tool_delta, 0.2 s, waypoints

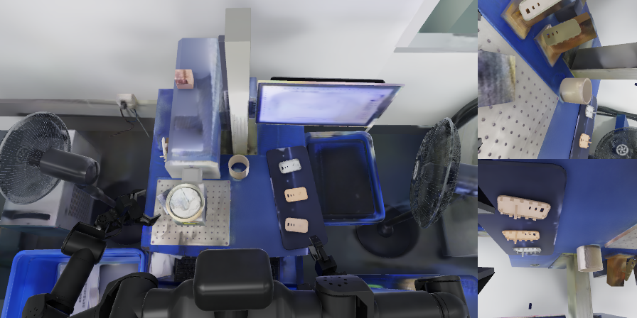R 256 1243 142, -30 36 88, -6 -93 36, 56. L -329 1242 294, 72 50 49, 56 0 -83, 106. Camera 1340, -1 94 35, 100 1 0

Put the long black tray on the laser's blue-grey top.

R473467463476504495486 L500500500500500500499
